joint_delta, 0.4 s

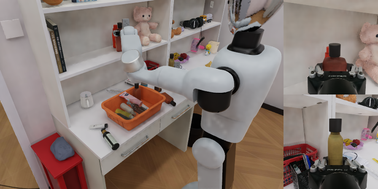R joints -42 45 -9 77 60 7 60, 630 -589 152, 66 -72 -18, -74 -68 1, 38. L joints -17 -90 42 -43 -74 19 -9, 844 -216 480, 81 -56 -17, -57 -82 -1, 70. Camera -159 778 835, 54 -66 -53, -78 -63 0

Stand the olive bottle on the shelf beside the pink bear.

R500501505500495499499475 L500500500500500500500476
